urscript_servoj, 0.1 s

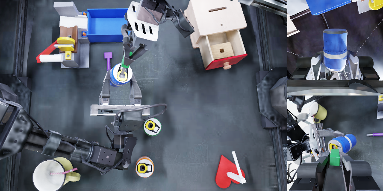R joints -25 22 -22 40 85 156, 75 39 238, -55 33 -77, 82 7 -56, 17. L joints -22 36 9 77 108 -116, 51 63 173, 100 -3 8, 0 95 33, 51. Camera -108 3 744, 18 0 -98, -2 -100 0
servoj([-0.4334, 0.3879, -0.3846, 0.6999, 1.4780, 2.7143]) # right
rq_move(185) # right
servoj([-0.3904, 0.6260, 0.1490, 1.3502, 1.8827, -2.0315]) # left
rq_move(48) # left

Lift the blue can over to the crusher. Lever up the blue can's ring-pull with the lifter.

servoj([-0.4320, 0.4035, -0.3850, 0.7187, 1.4773, 2.6900]) # right
rq_move(255) # right
servoj([-0.3935, 0.6249, 0.1491, 1.3453, 1.8833, -2.0307]) # left
rq_move(214) # left
